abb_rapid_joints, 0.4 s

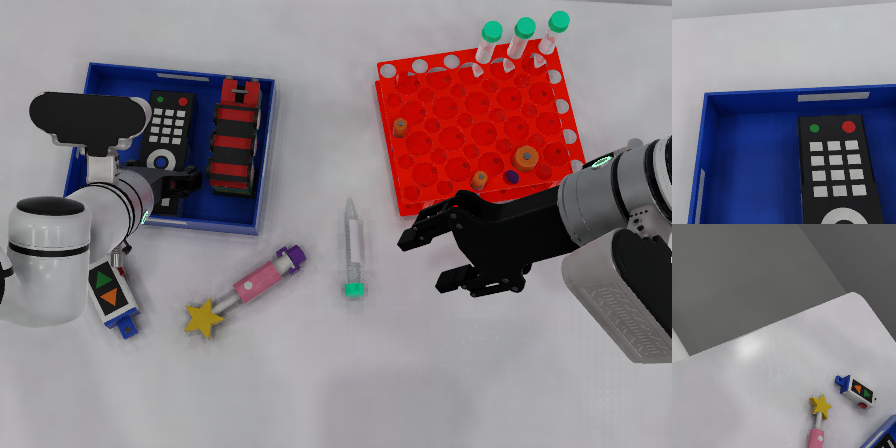R joints 106 61 -42 82 39 56 -179, 329 -48 263, -5 66 -75, 57 63 52, 43. L joints -68 -83 8 -67 -45 20 87, 481 224 37, 48 -5 -87, -11 -99 -1, 59. Camera 172 31 932, 27 0 -96, 0 -100 0
T_ROB_R: MoveAbsJ [105.5,61.4,-42.3,81.5,38.9,55.5,-179.4], vmax, fine, tool0;
T_ROB_R: g_MoveTo 43.3;
T_ROB_L: MoveAbsJ [-68.2,-83.0,7.6,-67.5,-45.2,20.4,86.6], vmax, fine, tool0;
T_ROB_L: g_MoveTo 59.4;

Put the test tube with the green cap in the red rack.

T_ROB_R: MoveAbsJ [103.3,62.8,-44.1,77.1,38.9,60.8,-174.8], vmax, fine, tool0;
T_ROB_R: g_MoveTo 44.6;
T_ROB_L: MoveAbsJ [-74.0,-71.9,5.1,-81.9,-53.7,25.1,82.3], vmax, fine, tool0;
T_ROB_L: g_MoveTo 30.7;
